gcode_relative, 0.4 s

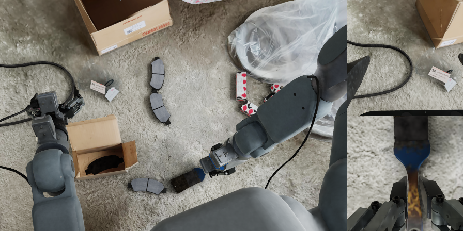R 210 -125 23, -4 34 -94, 99 10 0, 16. L 539 201 225, 80 -15 -59, -17 -99 2, 101. Camera 108 32 1445, 20 -8 -98, -36 -93 0

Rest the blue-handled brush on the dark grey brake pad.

T1 G91 G1 X0.2 Y-1.4 Z25.3 A0.0 B0.0 C0.0 S0.0
